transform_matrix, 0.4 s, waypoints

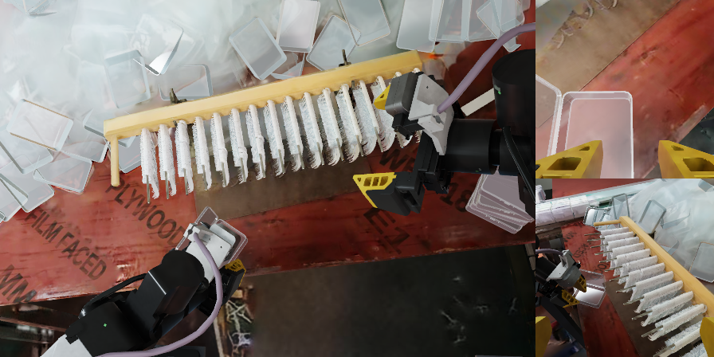R 259 -45 302, 22 90 -38, 97 -25 -5, 94. L 170 173 49, 59 -38 -71, -54 -84 0, 33. Camera -4 -4 933, 32 12 -94, 4 -99 -12
right matrix: 0.140 0.966 0.218 0.259 0.360 -0.255 0.898 -0.045 0.922 -0.048 -0.383 0.302; gripper: 0.094
left matrix: 0.598 -0.539 0.593 0.170 -0.381 -0.842 -0.382 0.173 0.706 0.003 -0.709 0.049; gripper: 0.033

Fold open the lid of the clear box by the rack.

right matrix: 0.140 0.966 0.217 0.259 0.359 -0.254 0.898 -0.045 0.923 -0.048 -0.383 0.302
left matrix: 0.621 -0.534 0.574 0.193 -0.395 -0.846 -0.359 0.161 0.677 -0.004 -0.736 0.011
